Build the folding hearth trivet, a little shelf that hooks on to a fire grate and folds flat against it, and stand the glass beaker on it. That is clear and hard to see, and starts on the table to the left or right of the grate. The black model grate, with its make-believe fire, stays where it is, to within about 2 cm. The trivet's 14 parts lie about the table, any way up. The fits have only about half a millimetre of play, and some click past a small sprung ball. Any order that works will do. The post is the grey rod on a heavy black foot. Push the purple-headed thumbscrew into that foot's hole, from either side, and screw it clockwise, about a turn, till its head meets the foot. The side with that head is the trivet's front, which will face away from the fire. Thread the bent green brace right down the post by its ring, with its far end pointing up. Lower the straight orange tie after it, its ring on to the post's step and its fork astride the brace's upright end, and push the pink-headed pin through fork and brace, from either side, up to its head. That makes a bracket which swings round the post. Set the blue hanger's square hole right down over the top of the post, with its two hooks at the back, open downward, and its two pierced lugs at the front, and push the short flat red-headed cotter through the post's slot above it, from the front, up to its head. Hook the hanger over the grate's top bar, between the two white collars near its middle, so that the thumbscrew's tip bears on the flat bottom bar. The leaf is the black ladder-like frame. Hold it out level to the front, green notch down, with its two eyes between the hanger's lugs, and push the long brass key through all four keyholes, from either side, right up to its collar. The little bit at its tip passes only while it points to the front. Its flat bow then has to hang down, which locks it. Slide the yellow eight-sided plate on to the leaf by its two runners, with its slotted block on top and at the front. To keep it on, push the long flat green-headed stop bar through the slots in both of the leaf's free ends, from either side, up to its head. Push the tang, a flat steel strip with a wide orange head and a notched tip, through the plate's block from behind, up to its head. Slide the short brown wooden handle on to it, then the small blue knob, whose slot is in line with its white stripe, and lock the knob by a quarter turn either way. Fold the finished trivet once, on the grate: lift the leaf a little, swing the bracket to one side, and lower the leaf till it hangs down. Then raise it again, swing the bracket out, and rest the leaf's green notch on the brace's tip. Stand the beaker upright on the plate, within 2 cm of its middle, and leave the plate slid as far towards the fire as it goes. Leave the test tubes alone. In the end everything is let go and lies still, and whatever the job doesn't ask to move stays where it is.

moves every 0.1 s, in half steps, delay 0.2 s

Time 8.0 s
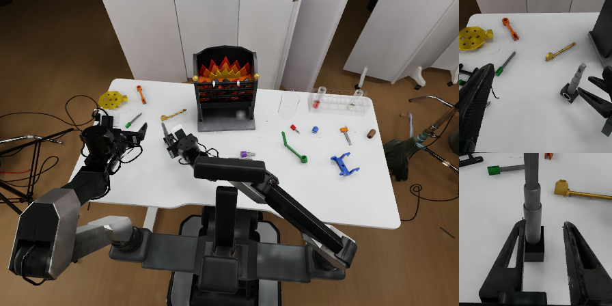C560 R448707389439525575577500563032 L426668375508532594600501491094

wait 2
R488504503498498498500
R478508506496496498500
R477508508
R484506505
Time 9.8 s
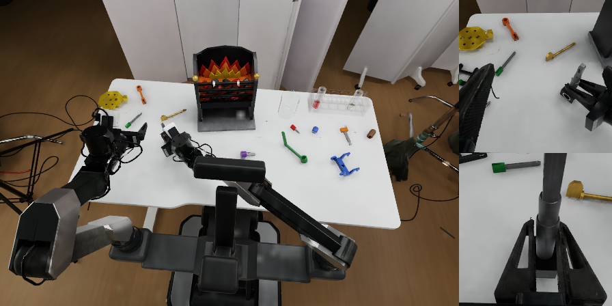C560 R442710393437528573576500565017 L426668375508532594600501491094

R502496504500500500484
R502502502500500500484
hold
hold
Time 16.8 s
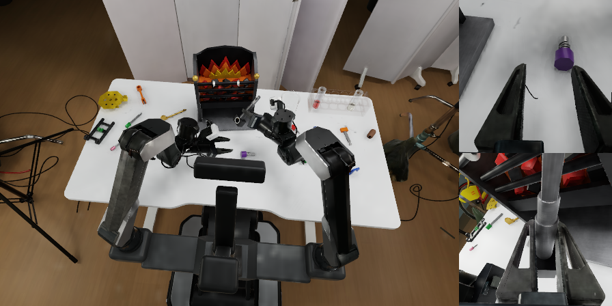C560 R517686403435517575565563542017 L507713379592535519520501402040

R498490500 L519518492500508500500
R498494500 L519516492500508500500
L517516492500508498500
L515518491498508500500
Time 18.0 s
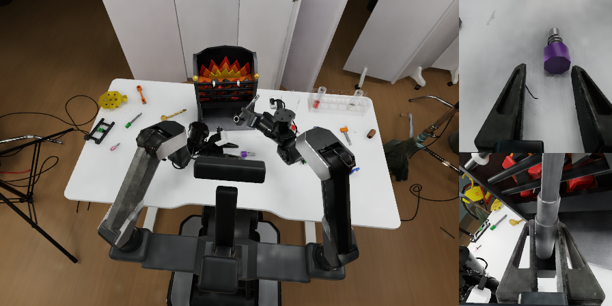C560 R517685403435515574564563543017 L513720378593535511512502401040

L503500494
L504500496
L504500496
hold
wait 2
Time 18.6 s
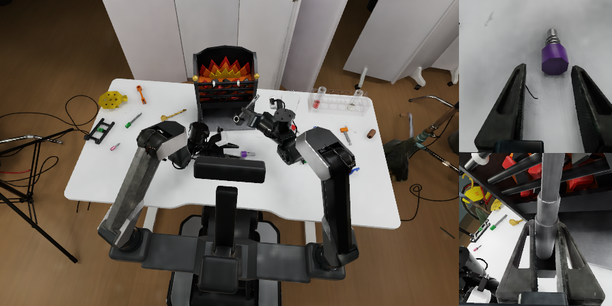C560 R517685403435515574564563543017 L514720377593535511511502401040

hold
L510506499
L518510498500500498500
L520510496
L512508499
L512504501
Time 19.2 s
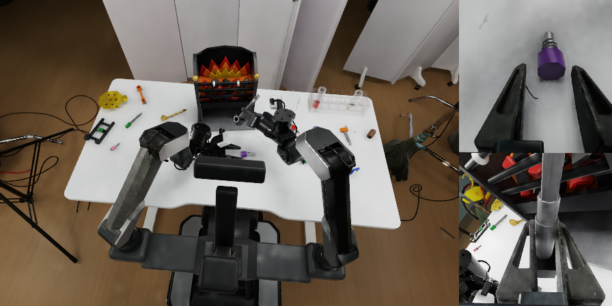C560 R517685403435515574564563543017 L516722377594534510510501401040

L512504505500498500500
L514506503
L514506503
L512506503
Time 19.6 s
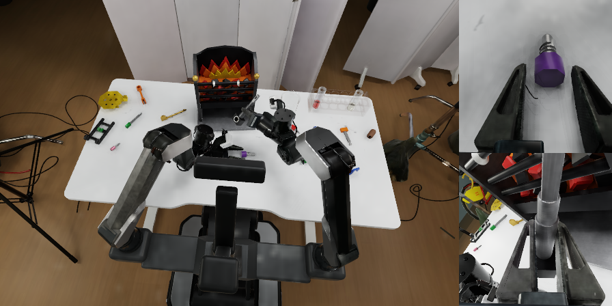C560 R517685403435515574564563543017 L519723377594534510510500401040

L506502501
hold
L500500502500498500461
L500500502500498500461
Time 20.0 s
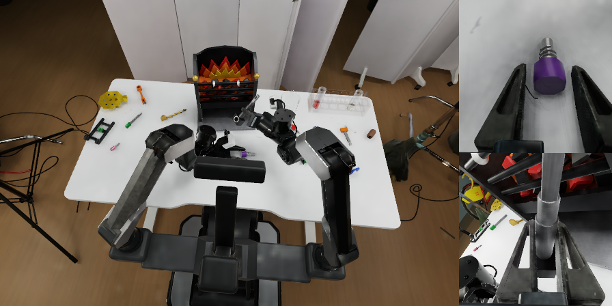C560 R517685403435515574564563543017 L520723377594534510510500401040

L500500502500498500475
L500500502500500500478
L500500502500500500478
L500500500500500500478
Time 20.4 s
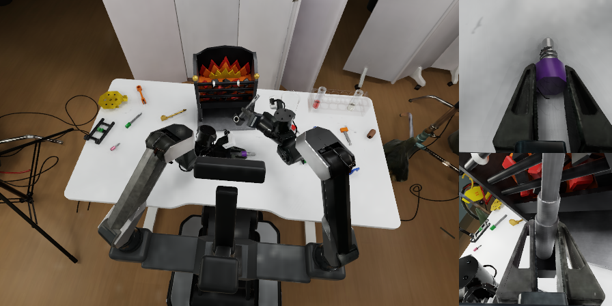C560 R517685403435515574564563543017 L520723377593534511511500401024

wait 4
L488482501500496504490
L478464502501492510490
L458460500504484518490
L446460499506478522490
L437466496502476526490
L437468494502478526490
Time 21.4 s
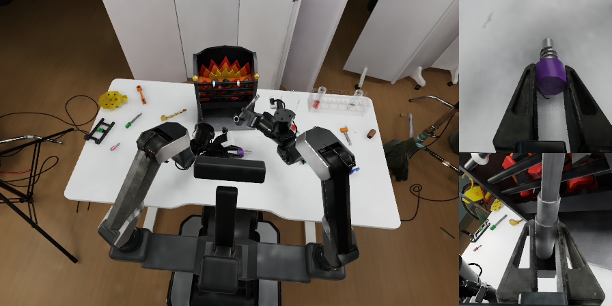C560 R517685403435515574564563543017 L513719377587544520521503402023

L437464496502478526490
L437466494502476526490
L439466493504476526490
L441466491504478526490
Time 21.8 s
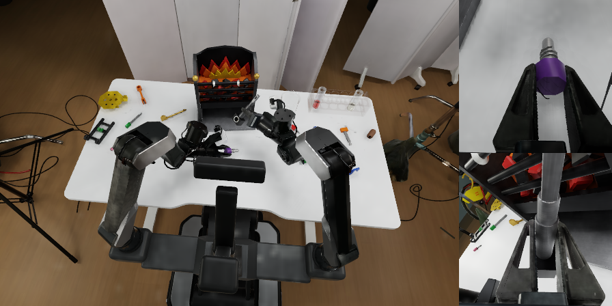C560 R517685403435515574564563543017 L501714376573560534535509407023

R483518487500496498490 L443466493504478524490
R466538477498492498490 L445464495504478522490
R453556466498488496490 L455470494504482518490
R452564462496486496490 L468474497503486514490
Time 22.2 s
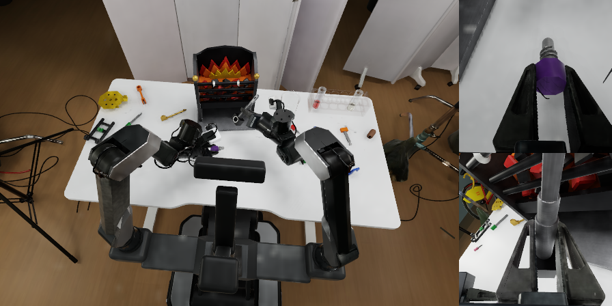C560 R513688401432514572563563546017 L487709375552572546549520415023

R461554469498488496490 L478482498501492510490
R463548471498490496490 L490488499
R467542473498490498490 L498492500
R470538475498490498490 L500494500
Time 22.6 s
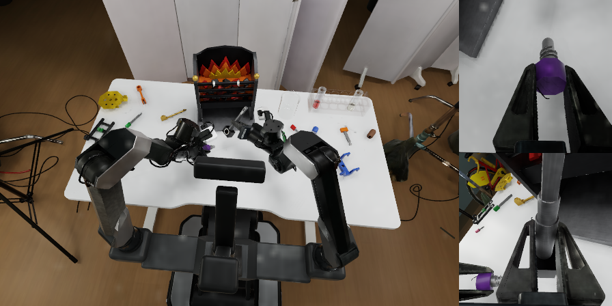C560 R505697395427517566560563550017 L484706374545575549552523417024

R476534480498492498490 L500496502
R485522487 L500496502
R487518487 L500496500
R489516489500498500490
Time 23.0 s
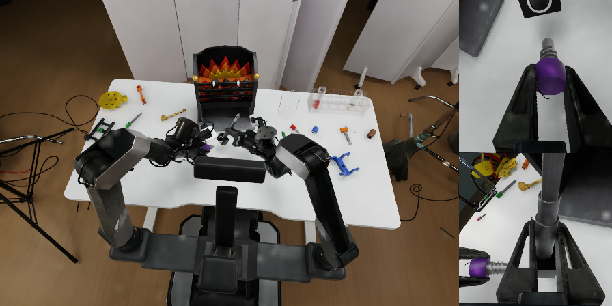C560 R501702392424518563558563552017 L484706374545575549552523418024

R489516489500496498490
R491518491
R493514491498498498490
R491514491500496500490
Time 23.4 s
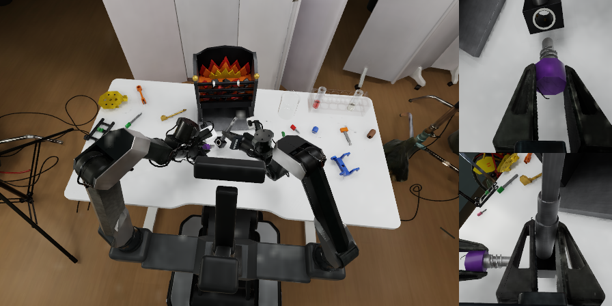C560 R499704391423518562557563553017 L484706374545575549552523418024

R491514491
R495512492
R497506494
hold
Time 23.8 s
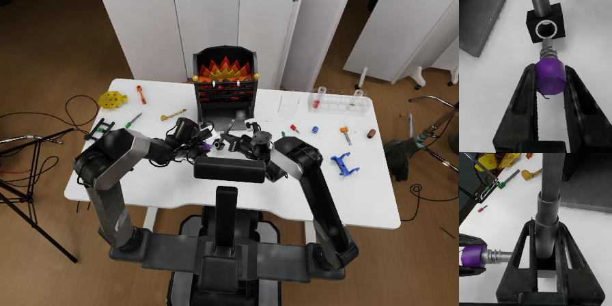C560 R497707389422518560556563554017 L484706374545575549552523418024

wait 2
L504508504
L509518507500502500490
L511516509
L509516507
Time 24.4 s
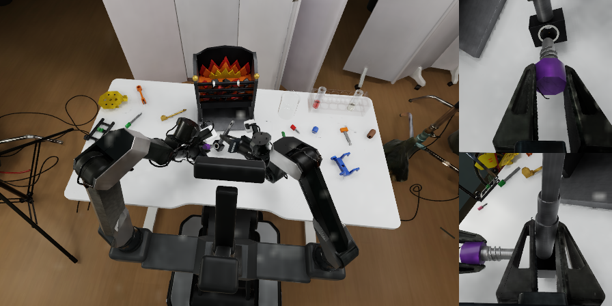C560 R497707389422518560556563554017 L485706375545574550552523418024

L508510505
L509506507
L511512511
L513516515502500498490
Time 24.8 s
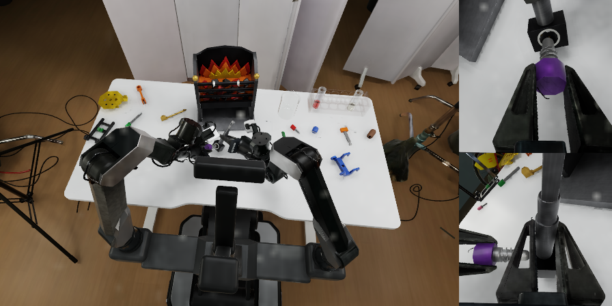C560 R497707389422518560556563554017 L486708376545575549552523418024

L511514511
L509512507
L509510509
L511512511
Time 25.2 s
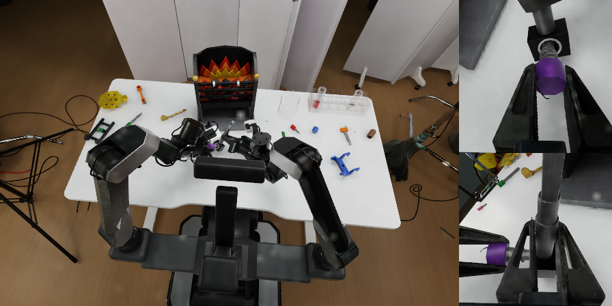C560 R497707389422518560556563554017 L488710378546574550552523418024

L509510509
L509510509
L509510509
L507510509
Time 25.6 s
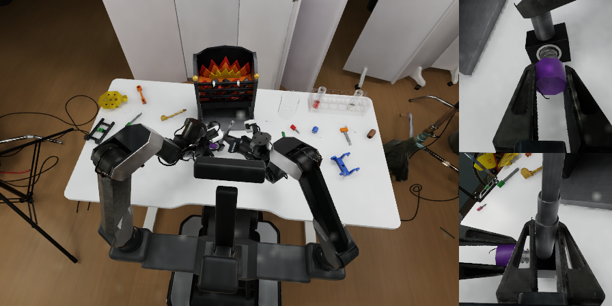C560 R497707389423518561557563554017 L489712379546574550552523418024

L503506506
L500502504
hold
hold
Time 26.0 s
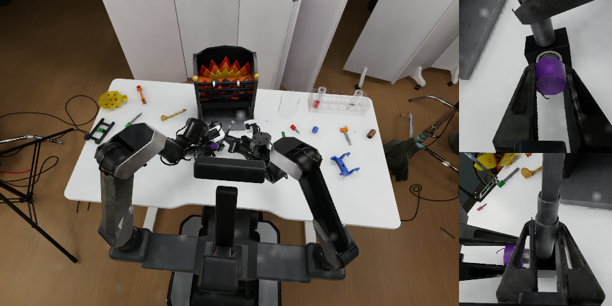C560 R497707389423518561557563554017 L490713380546574550552523418024

L500502500500500500518
L498502498500500502518
L487486489500500498514
L478470478499498494500
L484474483502498482500
L496488496506496473500
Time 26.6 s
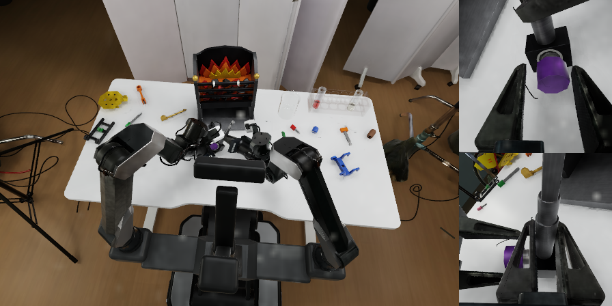C560 R497707389422518560557563554017 L489711378546573550552523418039

L496506500504496476500
L496510496502498480500
L496508498475470466500
L496506496447446450500
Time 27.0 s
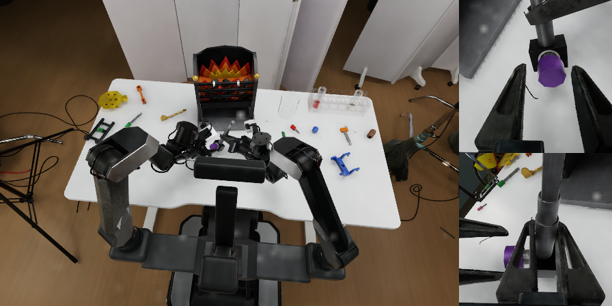C560 R497707389422518560557563554017 L489708378558561554562511422039

L496504498441440447500
L498502498441440447500
L498502498441440447500
L498502498441440447500
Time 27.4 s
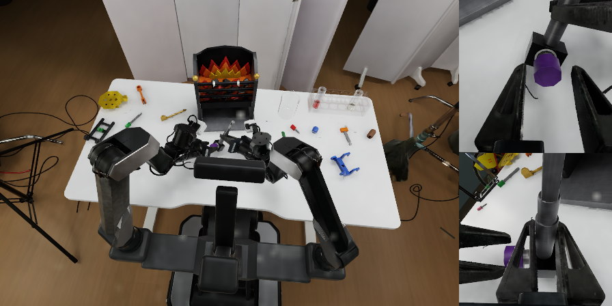C560 R497707389422518560557563554017 L489709378558561554581461456039

L498502496441440449500
L500502496441440449500
L500502498441440447500
L500502498441440447500
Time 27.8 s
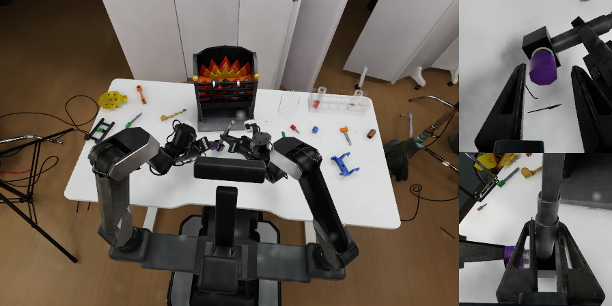C560 R497707389422518560557563554017 L488709378558561554563424518039

L500502498441440447500
L502500498441440447500
L502500498443442447500
L502500496443442449500
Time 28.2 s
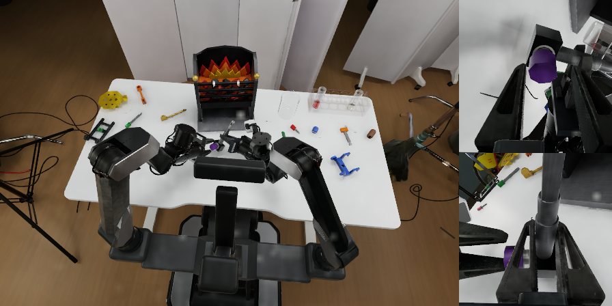C560 R497707389422518560557563554017 L488709379558561554509429570039

L502500496441440447500
L502500498441440447500
L502500498467468471500
L502500498491494493500
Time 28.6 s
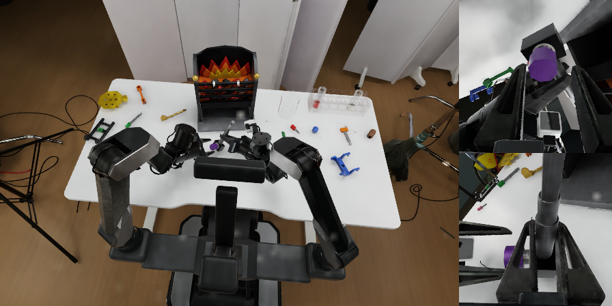C560 R497707389422518560557563554017 L488709379558561554451473583039

hold
hold
hold
L504504498502502502500
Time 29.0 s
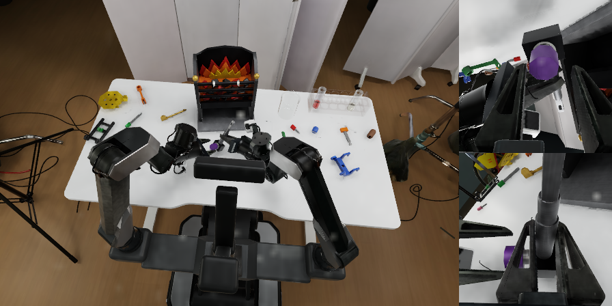C560 R497707389422518560557563554017 L489709379558560554449476582039

L506510499507502505500
L508510501507502507500
L508516499507502507500
L508514501507502505500
L508512501505502506500
L502510500
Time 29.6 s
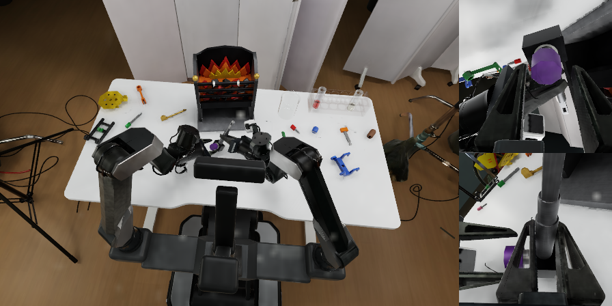C560 R497707389422518560557563554017 L490711380557560556450470582039

L502504498
L502502500502500500461
L502502500502500500461
L500502498500500502475
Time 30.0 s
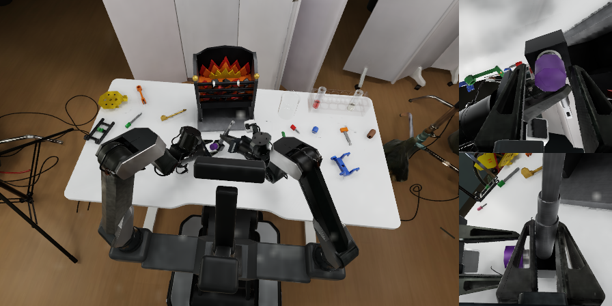C560 R497707389423518561557563554017 L490711380556560557451469581024

L500502498500500502478
L500500500500500500478
L498502500500500500478
L500500500
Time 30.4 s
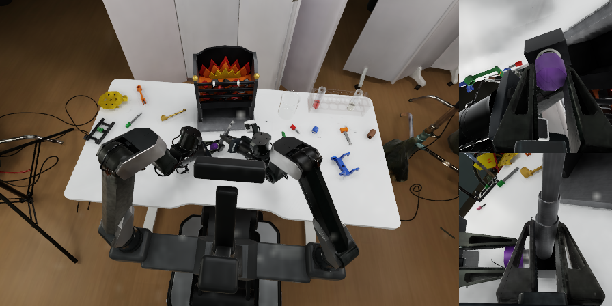C560 R497707389423518561557563554017 L491711380556560557451469581023

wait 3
L500502500524528526490
L500502500551554552490
L500502500557562559490
L500502500557562559490
L500502502557562559490
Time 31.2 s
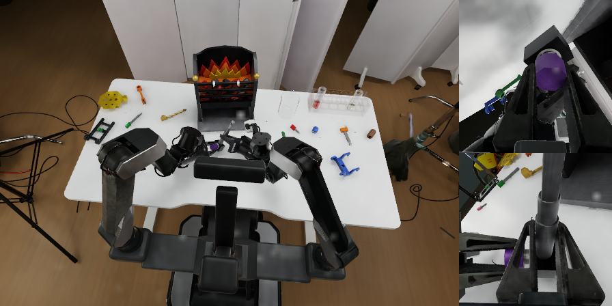C560 R497707389422518560557562554017 L491711379556560557492436576024

L500502502557562559490
L500502502557562559490
L500502504557562557490
L500500504559562559490
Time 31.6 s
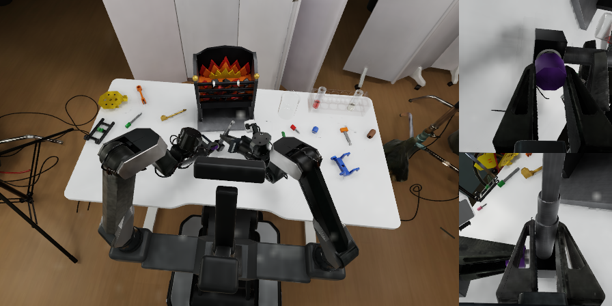C560 R497707389422518560557562554017 L491712379555561557553422533024

L500500504559562557490
L502500504557564559490
L502500504557562559490
L502500502557562557490
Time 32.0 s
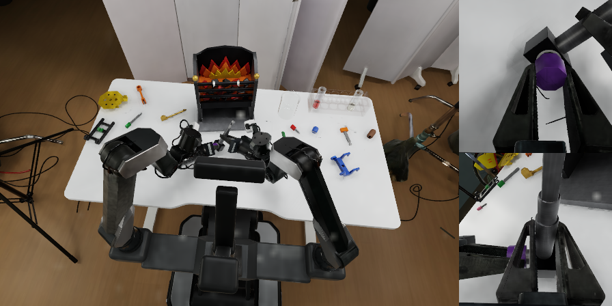C560 R497707389422518560557563554017 L491713379555561557583454469023

L502500502559564557490
L502500504559564559490
L502498504559564559490
L502500502557564559490
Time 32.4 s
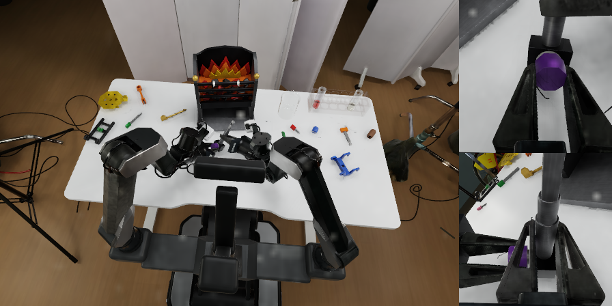C560 R497707389422518560556562554017 L490713380555560558559521422024

L502500502557564557490
L504498502557564557490
L504500502557562559490
L504500504557564559490
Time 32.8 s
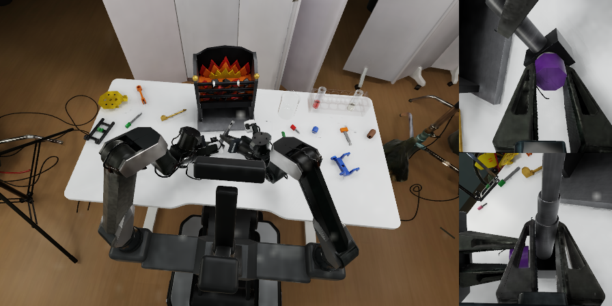C560 R497707389422518560556563554017 L490713380555560558508565425024

L504500502557564559490
L504500502557564557490
L504500502557564557490
L504502502559564559490
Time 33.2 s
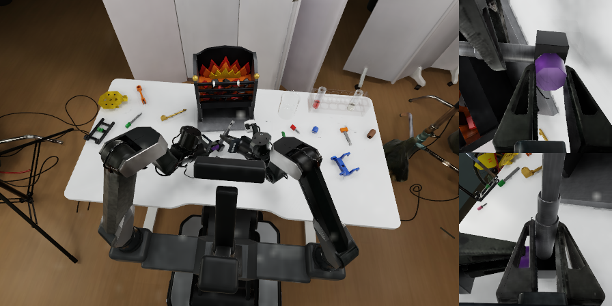C560 R497707389422518560557562554017 L490713381556560558447579469024

L504502502557562559490
L504502500557562559490
L504502500557564559490
L502502500533536535490
